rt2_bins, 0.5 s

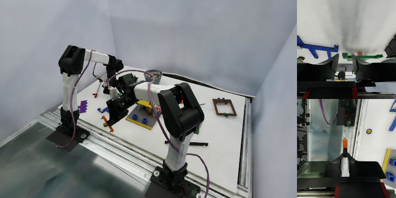R 66 55 144, -41 67 -62, 89 13 -44, 14. L 360 253 45, -1 5 -100, 100 1 -1, 47. Camera -290 -340 692, 68 37 -63, 47 -88 -1

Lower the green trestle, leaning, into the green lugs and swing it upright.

0 128 128 128 128 128 128 255 129 128 128 128 128 128 243
